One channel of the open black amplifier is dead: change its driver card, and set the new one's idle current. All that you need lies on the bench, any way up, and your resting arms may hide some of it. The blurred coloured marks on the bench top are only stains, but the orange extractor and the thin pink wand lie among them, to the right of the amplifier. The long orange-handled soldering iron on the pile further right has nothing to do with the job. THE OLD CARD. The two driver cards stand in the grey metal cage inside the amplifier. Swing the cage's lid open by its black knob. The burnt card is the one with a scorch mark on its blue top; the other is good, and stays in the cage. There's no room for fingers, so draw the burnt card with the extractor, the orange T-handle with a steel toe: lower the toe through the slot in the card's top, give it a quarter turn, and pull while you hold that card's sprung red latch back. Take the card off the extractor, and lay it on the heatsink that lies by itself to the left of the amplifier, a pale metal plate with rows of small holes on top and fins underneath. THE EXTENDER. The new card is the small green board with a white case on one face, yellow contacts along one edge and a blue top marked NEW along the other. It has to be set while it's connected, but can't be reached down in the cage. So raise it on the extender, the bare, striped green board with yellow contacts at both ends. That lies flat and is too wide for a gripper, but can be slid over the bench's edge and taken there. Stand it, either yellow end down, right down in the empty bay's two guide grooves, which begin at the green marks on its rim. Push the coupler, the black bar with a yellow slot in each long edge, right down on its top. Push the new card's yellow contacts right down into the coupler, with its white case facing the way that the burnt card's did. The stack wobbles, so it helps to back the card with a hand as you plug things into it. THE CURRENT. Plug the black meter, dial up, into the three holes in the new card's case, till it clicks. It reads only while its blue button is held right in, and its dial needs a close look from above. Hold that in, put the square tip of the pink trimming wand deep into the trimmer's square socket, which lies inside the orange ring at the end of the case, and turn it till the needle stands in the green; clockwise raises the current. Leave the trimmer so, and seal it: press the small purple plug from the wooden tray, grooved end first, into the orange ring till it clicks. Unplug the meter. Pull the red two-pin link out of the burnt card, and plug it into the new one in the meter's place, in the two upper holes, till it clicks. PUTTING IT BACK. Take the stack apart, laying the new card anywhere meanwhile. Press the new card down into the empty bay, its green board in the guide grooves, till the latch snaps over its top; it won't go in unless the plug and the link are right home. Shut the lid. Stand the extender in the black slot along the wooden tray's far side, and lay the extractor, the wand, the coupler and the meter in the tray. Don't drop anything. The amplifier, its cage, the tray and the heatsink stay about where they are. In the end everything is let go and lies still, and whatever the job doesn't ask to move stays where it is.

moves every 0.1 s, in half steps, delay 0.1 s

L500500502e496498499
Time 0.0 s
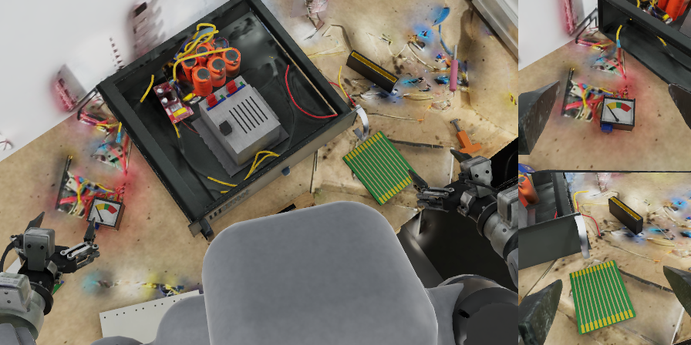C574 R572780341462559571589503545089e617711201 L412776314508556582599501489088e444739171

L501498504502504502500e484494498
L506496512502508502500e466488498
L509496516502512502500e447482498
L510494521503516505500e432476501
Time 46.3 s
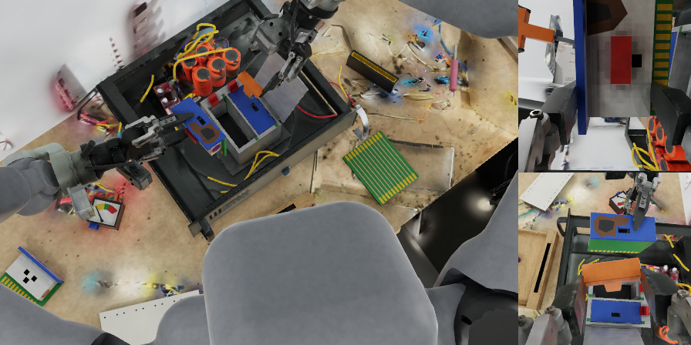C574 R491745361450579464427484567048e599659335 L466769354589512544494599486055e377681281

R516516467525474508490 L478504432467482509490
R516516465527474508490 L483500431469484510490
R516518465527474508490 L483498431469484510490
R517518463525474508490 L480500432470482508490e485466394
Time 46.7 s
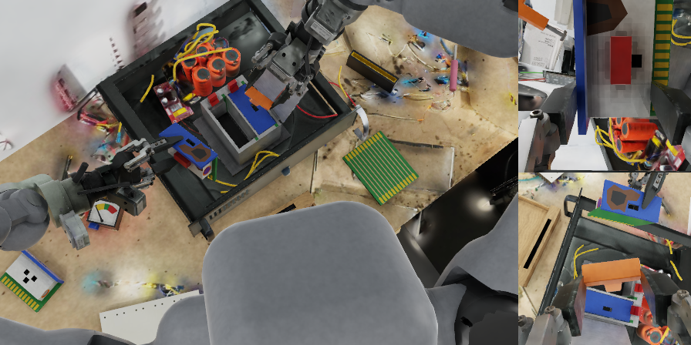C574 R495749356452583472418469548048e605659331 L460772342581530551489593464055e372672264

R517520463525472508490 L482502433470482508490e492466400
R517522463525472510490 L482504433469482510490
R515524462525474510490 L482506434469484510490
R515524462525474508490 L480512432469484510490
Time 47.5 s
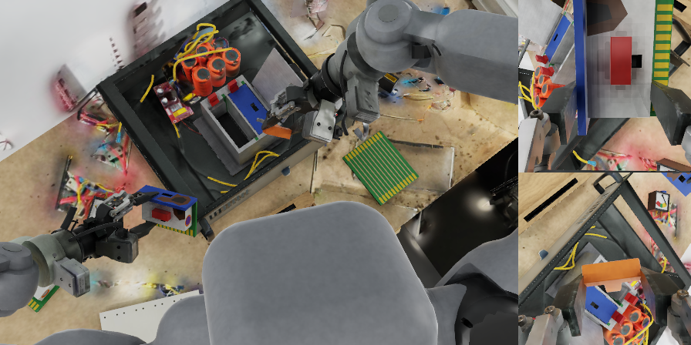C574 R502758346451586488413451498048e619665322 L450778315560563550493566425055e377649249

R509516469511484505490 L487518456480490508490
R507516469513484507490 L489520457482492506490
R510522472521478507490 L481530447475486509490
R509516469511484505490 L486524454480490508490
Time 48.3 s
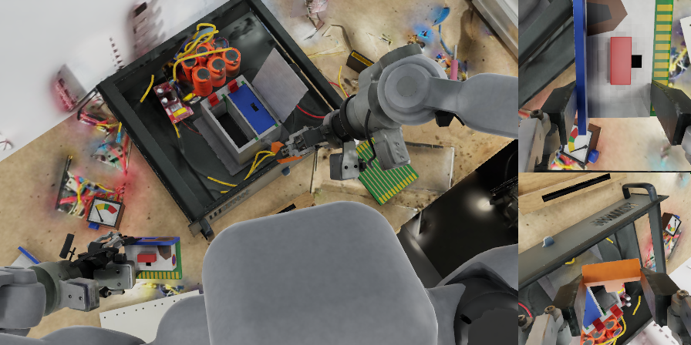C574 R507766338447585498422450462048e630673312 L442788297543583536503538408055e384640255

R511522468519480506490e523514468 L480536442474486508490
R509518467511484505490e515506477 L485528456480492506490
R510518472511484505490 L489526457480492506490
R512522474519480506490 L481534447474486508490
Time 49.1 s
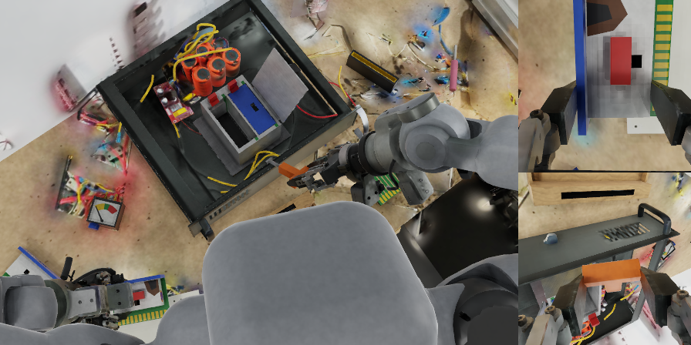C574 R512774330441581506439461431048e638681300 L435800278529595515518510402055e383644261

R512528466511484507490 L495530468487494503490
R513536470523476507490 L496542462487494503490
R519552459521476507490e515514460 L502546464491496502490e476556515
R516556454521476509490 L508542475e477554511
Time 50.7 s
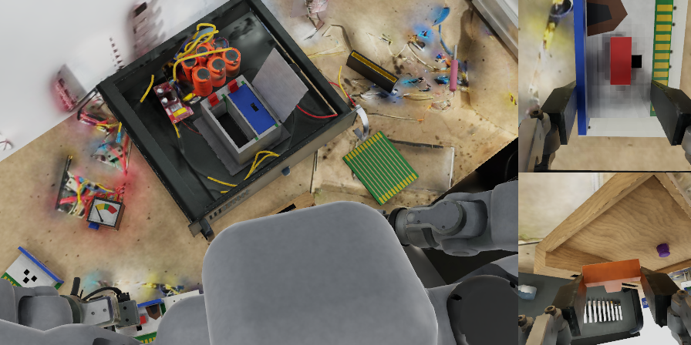C574 R522809314426566510486500401048e636689305 L435811268525597506523500403055e377657264

R501532494e469508548
R499520496500498500490e474502541
R499516494
R498514498
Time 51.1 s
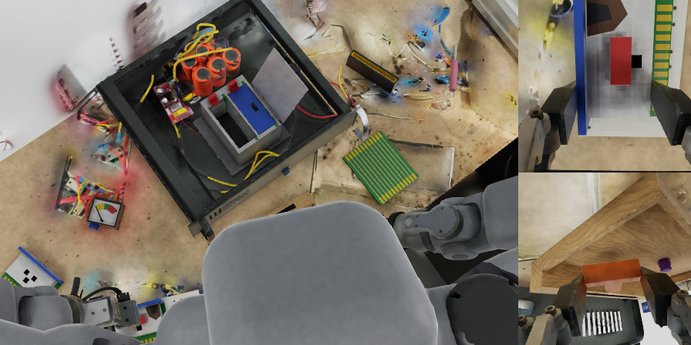C574 R522814313426566510487500401048e631690312 L435811268525597506523500403055e377657264

R499516496
R499514496e477502530
R498512498e474500533
R499514496
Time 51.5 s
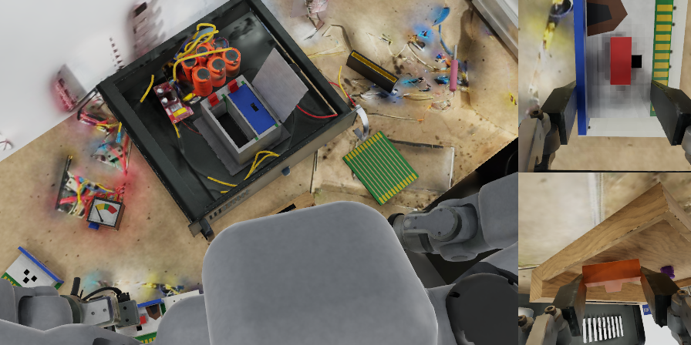C574 R522817313426566510487501401048e629691316 L435811268525597506523500403055e377657264

R498510498
R499506496
Re492500510
Re492498510
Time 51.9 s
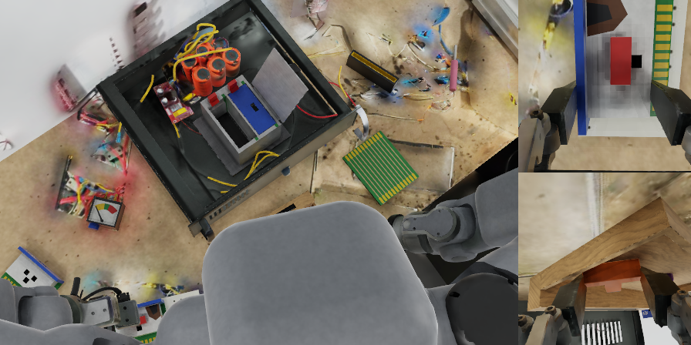C574 R522818313426566510487501401048e626692319 L435811268525597506523500403055e377657264

hold
hold
hold
R498500500500500500514 L500500500500500500519
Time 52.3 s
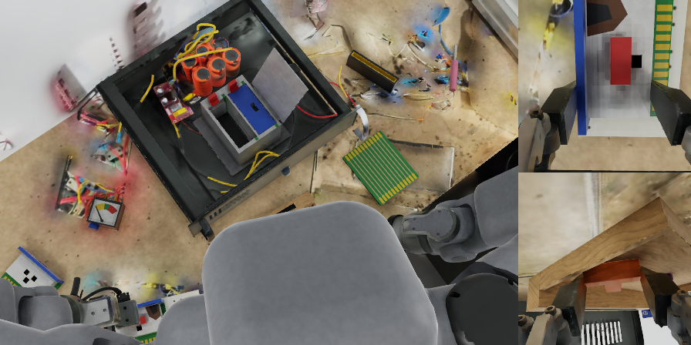C574 R522819313426566510487500401048e626691319 L435811268525597506523500403055e377656264

R500500500500500500514 L500500500500500500519
R500470498500500500512 L494474499500500500517
R502440500500500500505e529452463 L486450497500500500507
R515442524497512495500e538448447 L471448502499508504500
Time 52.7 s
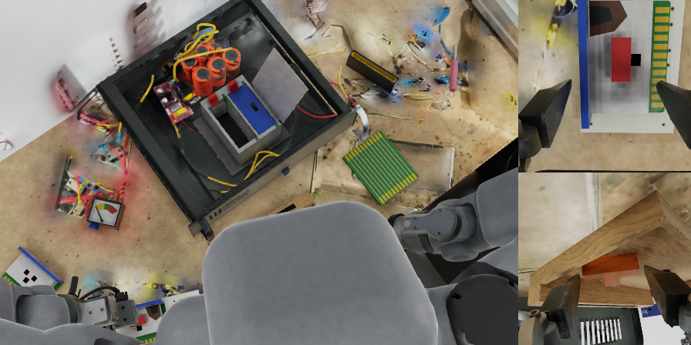C574 R522815313426567510487500401059e627689317 L434808269526596506523500403072e379652265

R534462549494526490500 L457456507501514506500
R526478539495520493500 L467474511501510504500
R526488539495520493500 L458494515501516506500
R536496549494526488500 L443506524502528509500
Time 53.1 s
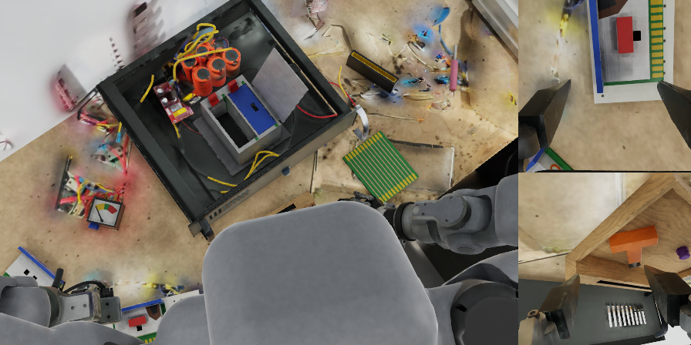C574 R528809320432571517474498403060e634682307 L428801270524597504514500401073e387640267

R530496540495520493500 L449506526504522509500
R528494541495520493500 L450506524502522509500
R541498548492528488500 L445508527502528509500
R528494541496522491500 L451508526502522509500
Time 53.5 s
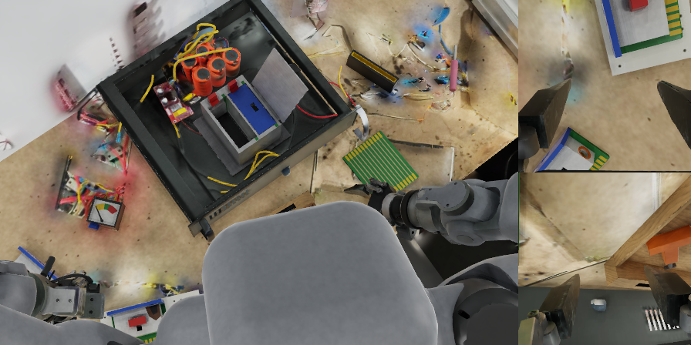C574 R535809329441577524458496409060e638681301 L418802274519598501495502400073e390638271

R528492541497520493500 L452506524502522509500e514498528
R540496550494526488500 L443508526502528509500
R531496544496522491500 L450506524502520509500
R527494545495520493500 L450506524502522509500
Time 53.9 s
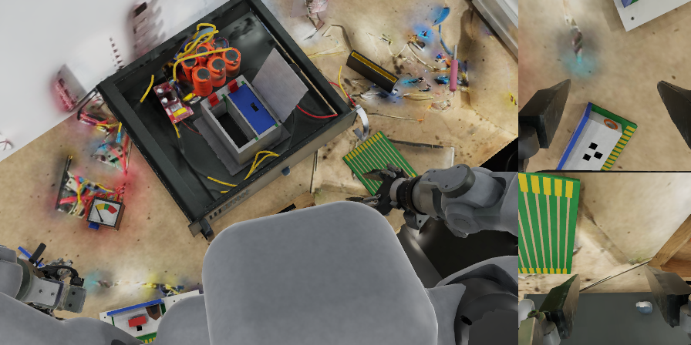C574 R543809337452583530443496418060e640681296 L408803279513599500477503403073e392638276

R540498552494526488500 L445508527502530509500
R531496546498520491500 L451506526503520507500
R525496545496520491500 L453506526503520507500
R533500553494524488500 L447506525502526509500
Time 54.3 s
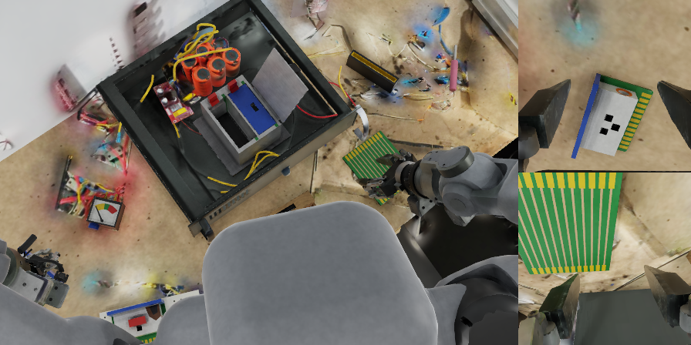C574 R550809346463587533430497429060e639680297 L399804283508600499461502408073e394639279

R526498549496518489500 L452506524502522509500
R504506538497510495500 L465504519501516506500
R487510532 L474504515501512504500
R485512529500500498500 L476504515502510502500
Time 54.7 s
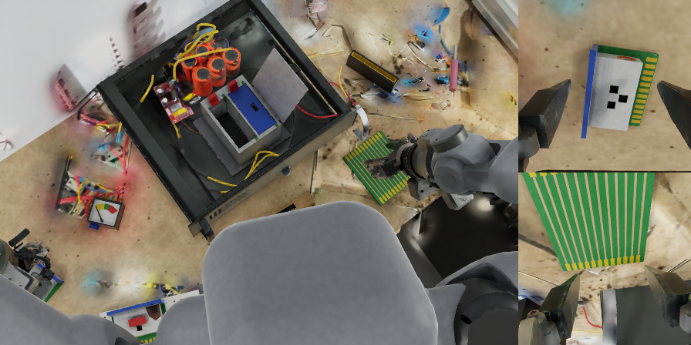C574 R553809355471589535422499438060e635678304 L390805287503600499447501415073e395640282

R489512522 L479504510502508502500
R488508518498500498500 L483502511502506502500
R491508514 L488500508502506502500
R491506512 L488500506
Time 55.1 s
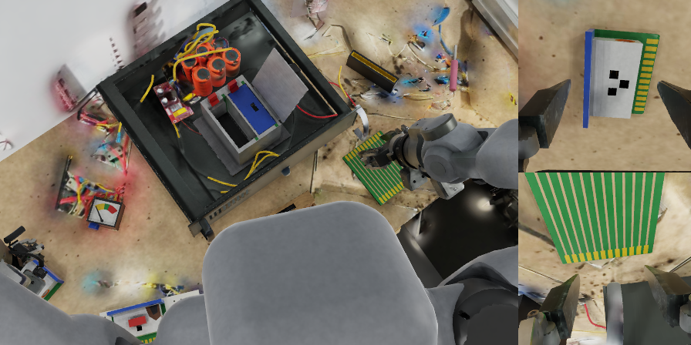C574 R551811359472590535421500439060e631677312 L387806289502600499442500418073e395641283

R494506509500502500500 L491502504502504502500
R494504509 L489502504
R494504509 L491502504500504502500
R494504509 L490500506
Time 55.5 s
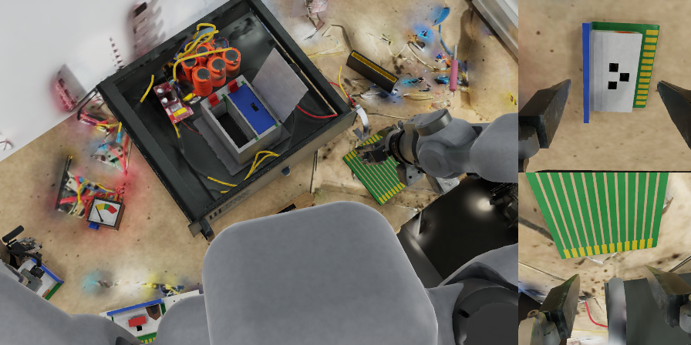C574 R550812362473590535420500439060e629677315 L385806290500600500440500420073e395641284

R495504503 L495500503
R496502499
R497502497
R497502497
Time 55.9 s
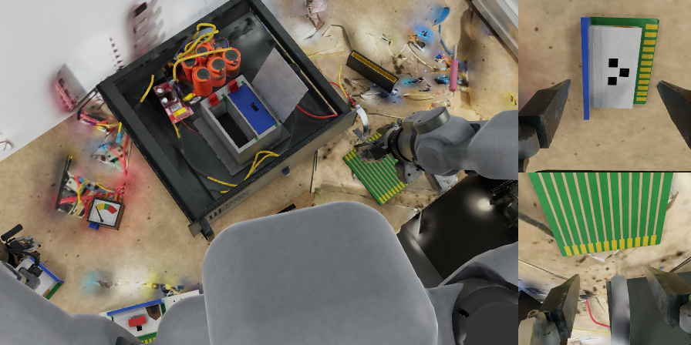C574 R549812363473590535421500439060e628677316 L385806290500600500439500421073e395641284

R497500497
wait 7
R498516502 L500516502500502500500
R495530503 L499530504500504500500
R500526502 L503524505
R500520502 L503522505
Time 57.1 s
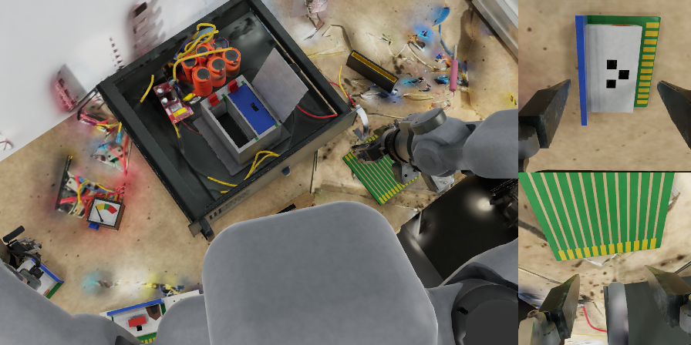C574 R548815363473590535421500439060e626678319 L384810290500600499438499421073e394644286

R496516507 L503522505
R496516507 L503522503
R499510504 L502512502
R499508504 L502510502
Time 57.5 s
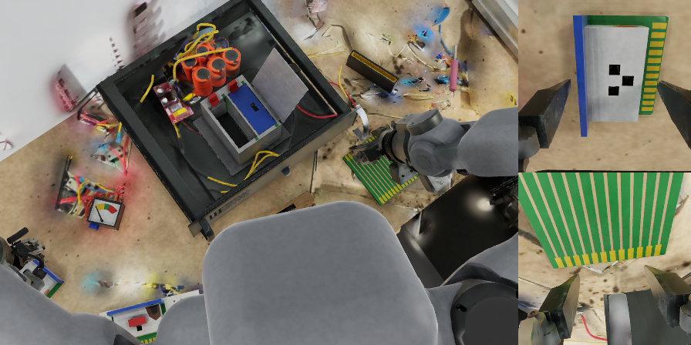C574 R548818364473590535421500439060e624679321 L384813291500600499438499422073e393648287

R497508505 L502512502
R497508505 L503514503
R499508504 L502514502
R499510504 L502512502
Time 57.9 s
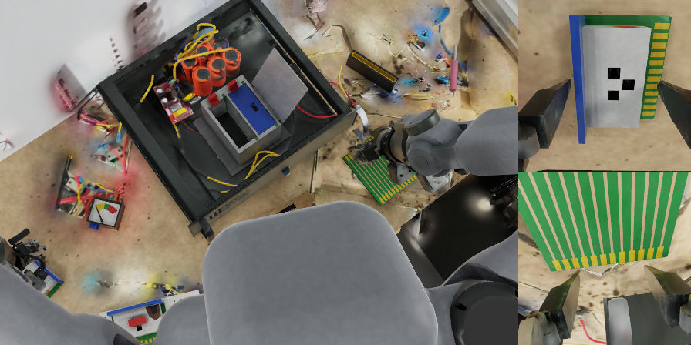C574 R547820364473590535421500439060e622680322 L384816290500600499438499422073e392650288

R499508504 L502510502
R499506504 L503506505
L503502505
L503500503
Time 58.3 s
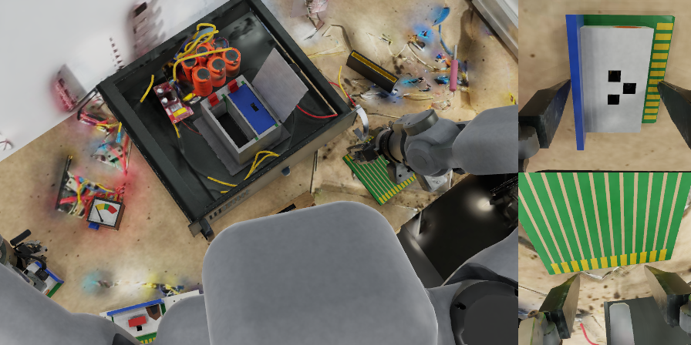C574 R547821365473590535421500439060e622681323 L384817291500600499438499422073e391652288

hold
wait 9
R503500495 L500500500500500500460
R506500491 L500500500500500500460
R509500488 L500500500500500500460
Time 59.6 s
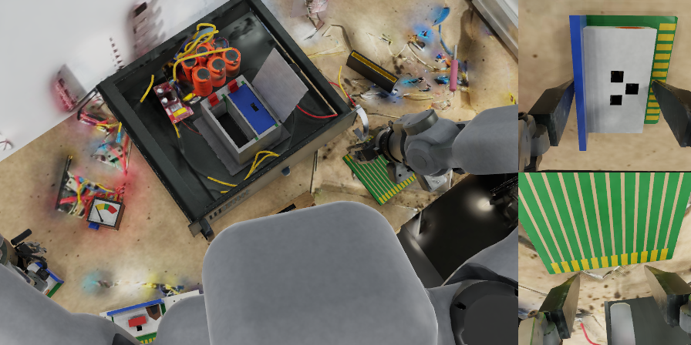C574 R547821365473590535421500439060e622681323 L384817291500600500438500422059e391652288

R508498494 L500500500500500500460
R508498494 L500500500500500500460
R510500492 L500500500500500500460
R511500488
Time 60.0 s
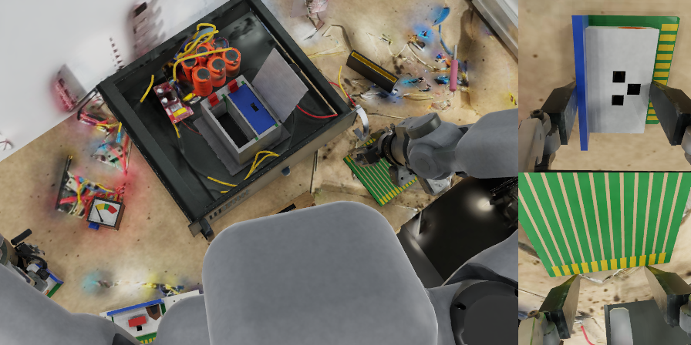C574 R548821363472590535421499439060e623681322 L384817291500600500438500422055e391652288

R508500492
R508500492
R510500492
R512500490
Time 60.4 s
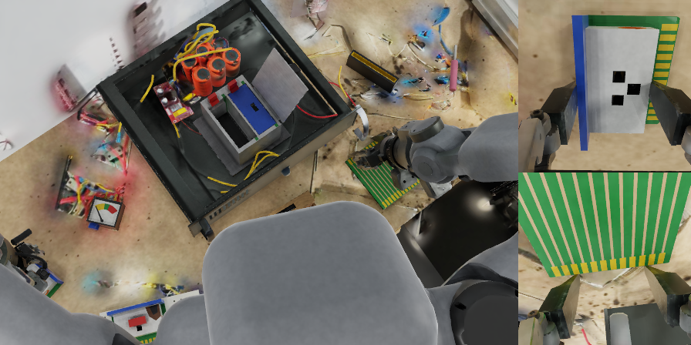C574 R549821362472590535421499439060e624681321 L384817291500600500438500422055e391652288

R510500492
R508500492
R510500490
R510500490
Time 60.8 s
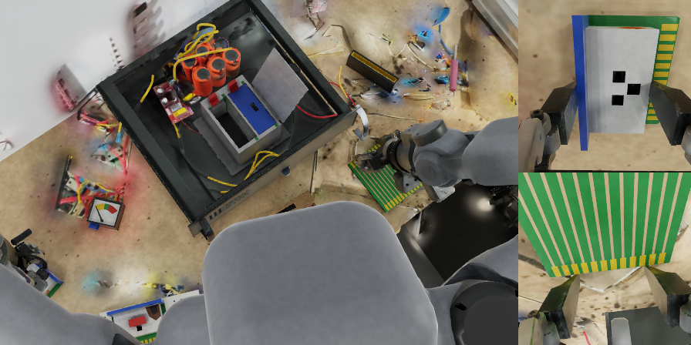C574 R550821360472590535421499439060e625681320 L384817291500600500438500422055e391652288

R508500492
R508498492
R510498492
R512500490
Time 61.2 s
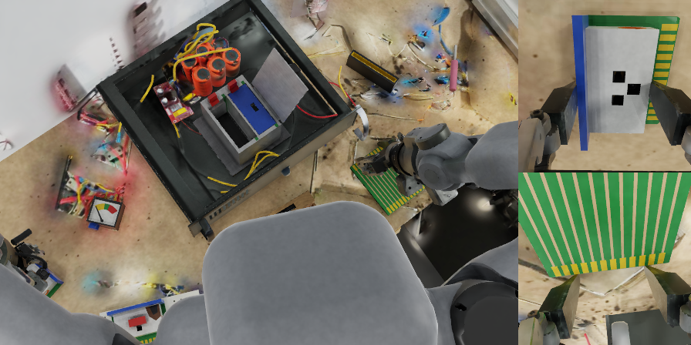C574 R551821359472590535421499439060e626681318 L384817291500600500438500422055e391652288

R510500492
R508500492498498498500
R508500490
R508500490
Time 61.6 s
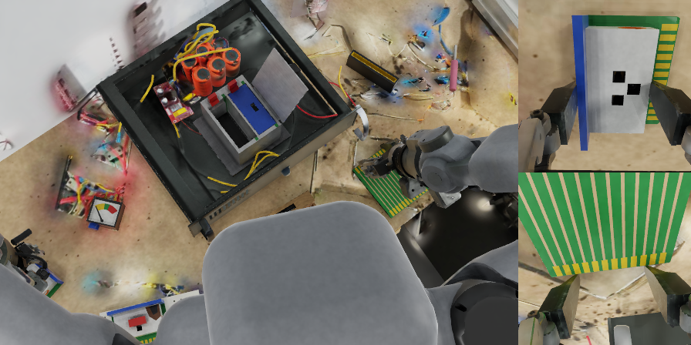C574 R553821357473590535421500439060e627680317 L384817291500600500438500422055e391652288

R508500490
R508500492
R508500490
R509502488
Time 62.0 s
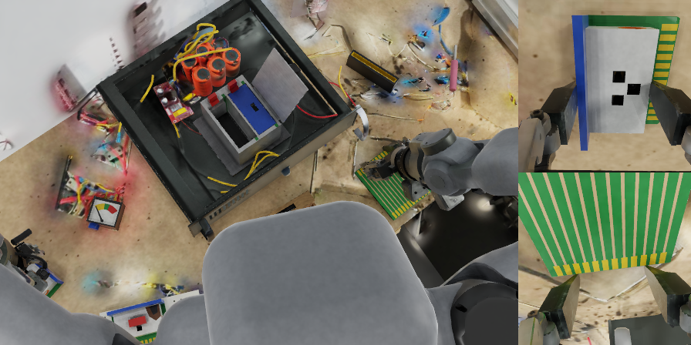C574 R554821356473590535421500438060e628680316 L384817291500600500438500422055e391652288

R507502489
R508500490
R508500490
R511500488
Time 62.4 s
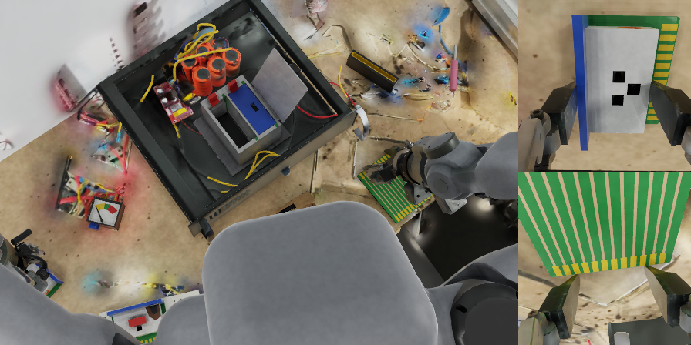C574 R555821354473590534421500438060e629680314 L384817291500600500438500422055e391652288

R508500492
R508500492
R507500489
R509500486
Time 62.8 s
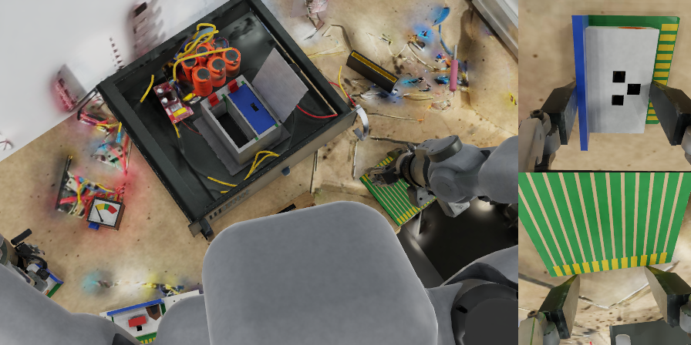C574 R556821353473590535421500438060e631680313 L384817291500600500438500422055e391652288

R508500490
R508500492
R508500490
R509500488
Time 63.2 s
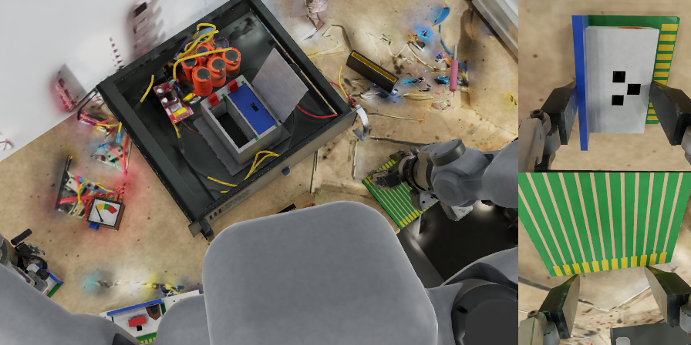C574 R558821351473590535421500438060e632680311 L384817291500600500438500422055e391652288

R507500489
R506500491
R508500490
R509500486
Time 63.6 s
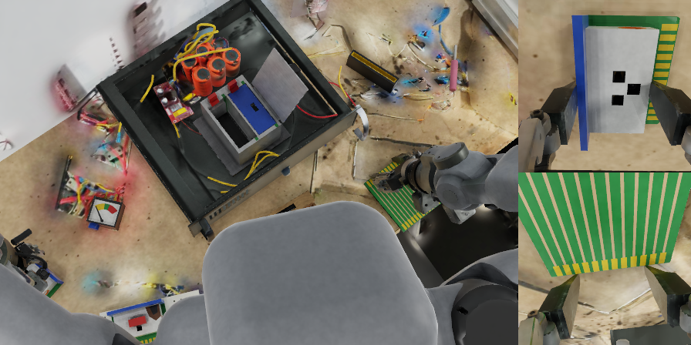C574 R559821350473590535421500438060e633680309 L384817291500600500438500422055e391652288

R507502489
R506502491
R508500490
R509500488
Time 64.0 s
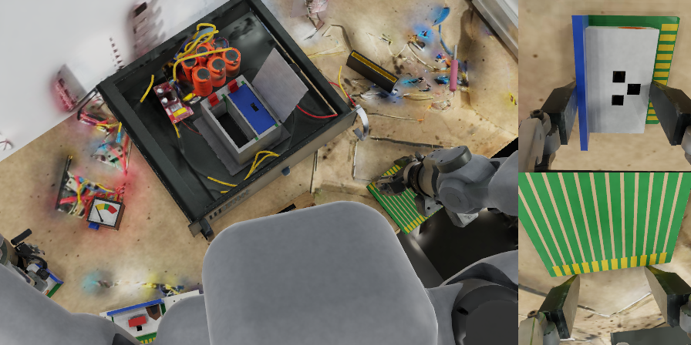C574 R560821348473590535421500438060e634681307 L384817291500600500438500422055e391652288

R507500489
R506500491
R508500490
R509500486
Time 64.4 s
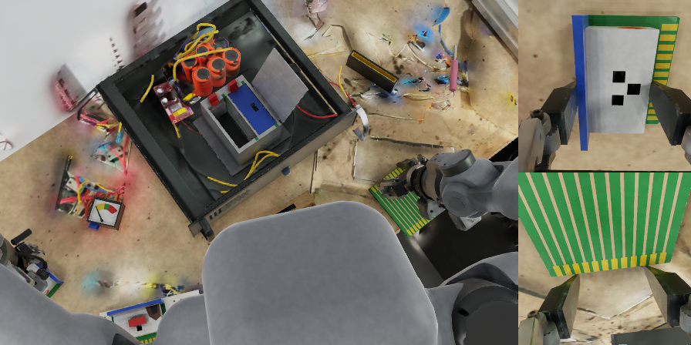C574 R561821347473590535421500438060e635681305 L384817291500600500438500422055e391652288

R507500489
R503500495
hold
hold
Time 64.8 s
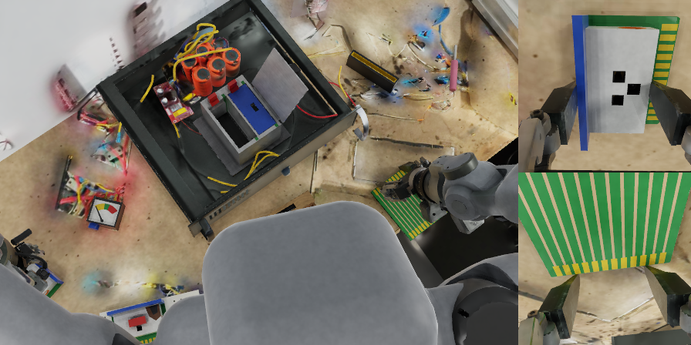C574 R562821346473590534421500438060e637681301 L384817291500600500438500422055e391651288

hold
R503474495501504506470 L500472500
R504448493499508512470 L500446500
R504454493501516521478 L517438514502502498490
R498468500506522530493 L536444524505504497490
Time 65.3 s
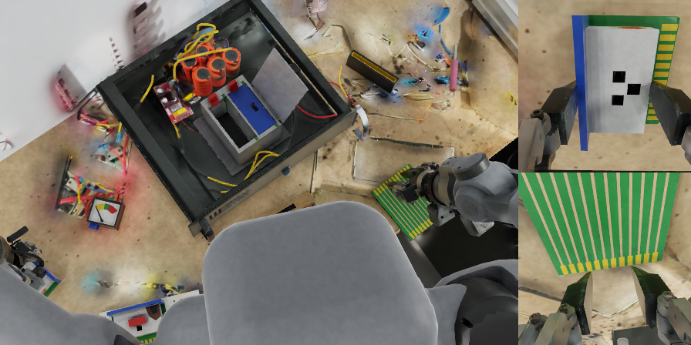C574 R564816343470590533421496439035e643687284 L385811291500600500438500422055e394646286

R506482501505524526500 L536460522503504497490
R520492494504518519500 L540470523503504497490
R515494487501516521500 L550474532505506495490
R520498484500516520500 L559472540506506493490
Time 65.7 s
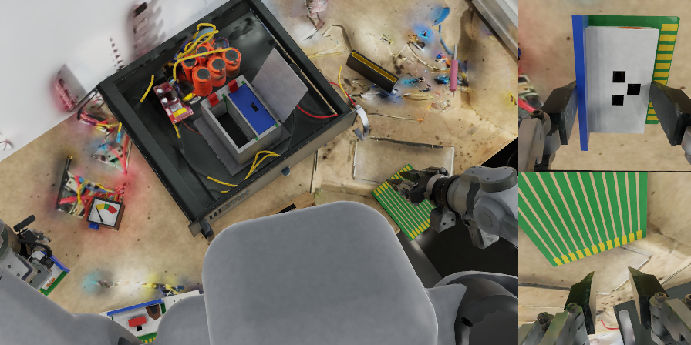C574 R563812342459582540416483449031e645701254 L392803296503600502436503424055e398638285

R519494488502516519500 L557472539505506495490
R520496486502516519500 L559470540505508495490
R518496485501516521500 L557472537506506493490
R520496486501516521500 L557472537506506493490
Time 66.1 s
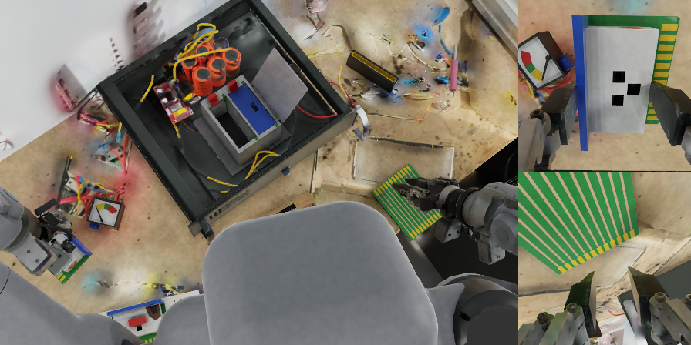C574 R566810339451575546414470458031e643702241 L404798304507600506433509426055e402633284

R520496486500518520500 L557470539505506495490
R518496484500516520500 L559470540505508495490
R518496485501516521500 L557472537505508495490
R520498486501518521500 L559472538506506493490
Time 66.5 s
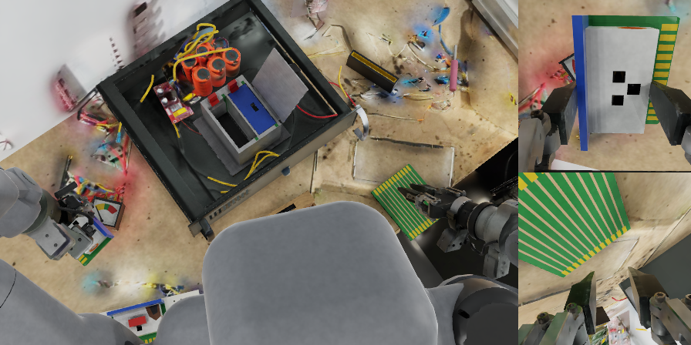C574 R568809337445566552416457466031e640703232 L415792311511599509431514429055e406629283

R518498484500516520500 L557470537506506493490
R517498481500516520500 L557470539505508495490
R518498484500516520500 L559470540507508495490
R517498481500516520500 L557472537507506495490
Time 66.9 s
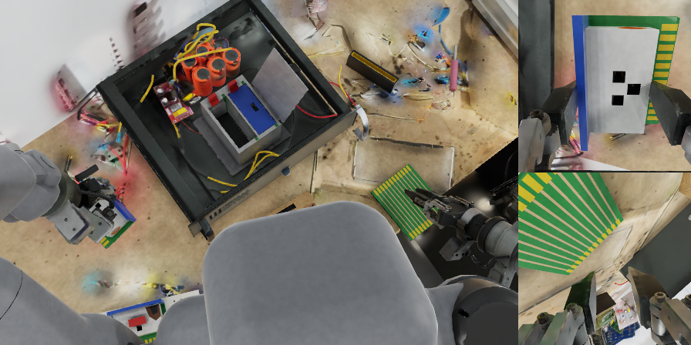C574 R571807334442557558421445475031e636704224 L426787319515598512429520433055e410626283

R516498483500516518500 L555472537505506495490
R516498483500516520500 L557470539505508495490
R516498483501516521500 L556470541505508495490
R518498485501516521500 L554470543507506495490
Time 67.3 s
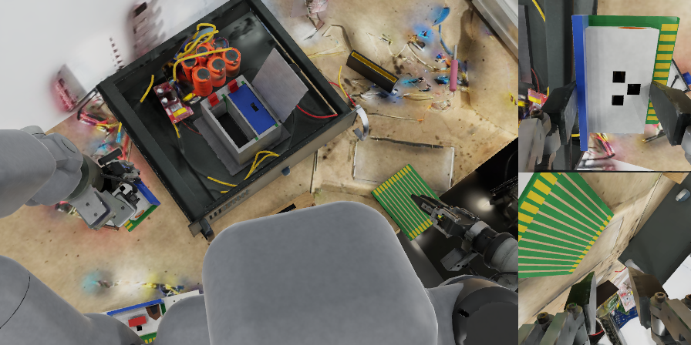C574 R573805331440547565428433482031e633706218 L438781326520597515427525437055e413624283

R516496485501516521500 L556470543508506494490
R515496487501516521500 L554470541508506494490
R513496487500516520500 L554470543507506495490
R515496487501516521500e484510482 L556470543507508495490e498500498
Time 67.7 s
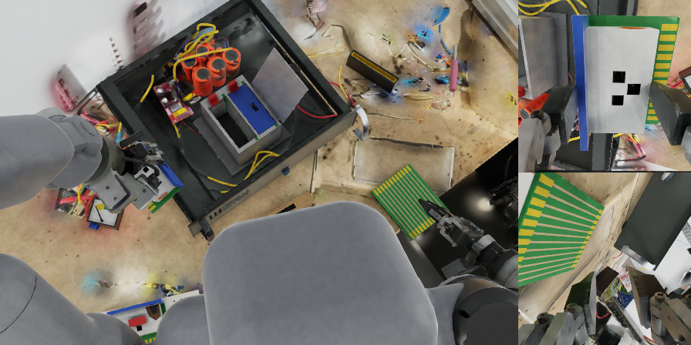C574 R576804328441537572437423489031e629708213 L449776333524595518426530440055e416622283

R513496487501514521500 L556470543505508495490e492504498
R517498481501518525500 L535480528503504495490
R519494480502522529500 L511492513
R520502476501522531500
